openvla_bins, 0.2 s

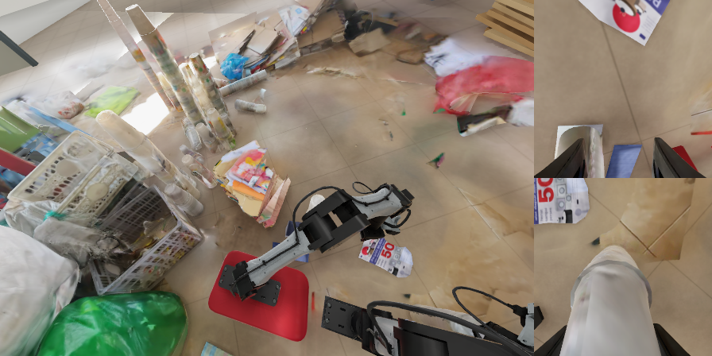R 503 360 442, 29 26 92, 82 42 -38, 48. L 359 210 748, 2 64 77, -1 77 -64, 43. Camera 964, -16 -49 -86

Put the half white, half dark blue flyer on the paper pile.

128 128 128 128 128 128 78 142 146 127 132 138 138 110
